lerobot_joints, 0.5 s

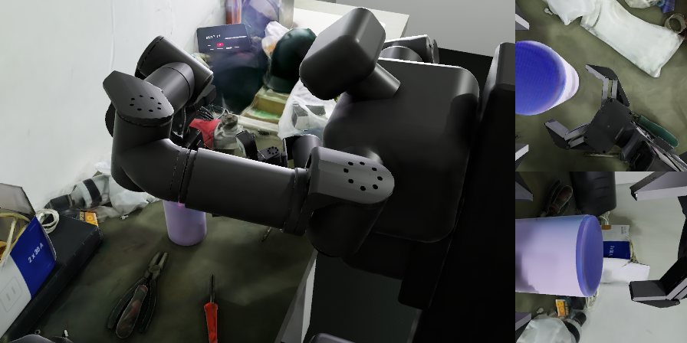R joints 16 -23 16 -113 -12 2 27, 389 -46 95, 64 76 -10, 76 -64 0, 107. L joints -108 15 -101 -102 70 69 -31, 395 -32 189, -1 -14 -99, -100 9 0, 107. Camera -90 791 996, 28 -71 -65, -93 -36 0
{"right_j1.pos": 16.2, "right_j2.pos": -22.7, "right_j3.pos": 16.3, "right_j4.pos": -113.5, "right_j5.pos": -12.4, "right_j6.pos": 1.6, "right_j7.pos": 26.6, "right_grip.pos": 100, "left_j1.pos": -107.7, "left_j2.pos": 15.1, "left_j3.pos": -101.3, "left_j4.pos": -102.3, "left_j5.pos": 69.8, "left_j6.pos": 69.4, "left_j7.pos": -31.0, "left_grip.pos": 100}

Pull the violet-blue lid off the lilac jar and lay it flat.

{"right_j1.pos": 13.5, "right_j2.pos": -20.8, "right_j3.pos": 18.3, "right_j4.pos": -111.8, "right_j5.pos": -11.1, "right_j6.pos": 2.7, "right_j7.pos": 25.8, "right_grip.pos": 100, "left_j1.pos": -106.5, "left_j2.pos": 15.6, "left_j3.pos": -103.4, "left_j4.pos": -101.3, "left_j5.pos": 67.4, "left_j6.pos": 67.1, "left_j7.pos": -32.1, "left_grip.pos": 100}
